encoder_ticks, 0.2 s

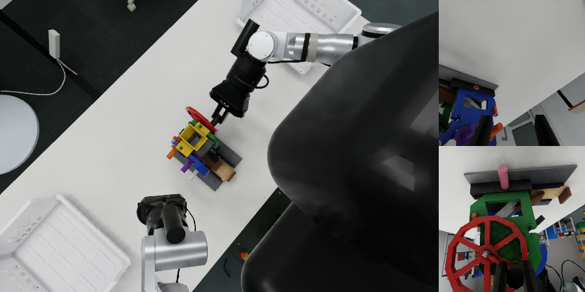R joints -37 -45 30 -84 -100 62 10, 330 -90 173, -4 78 -63, -100 -2 4, 19. L joints -8 46 -23 -138 15 77 -93, 287 200 197, 47 -10 -87, 66 69 28, 49. Camera 170 86 932, 13 -14 -98, -75 -66 0
1623,1532,2390,1097,911,2757,2162,19,1955,2571,1787,479,2216,2926,993,49

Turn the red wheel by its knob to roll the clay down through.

1629,1535,2393,1101,915,2752,2156,0,1955,2571,1787,479,2216,2926,993,50
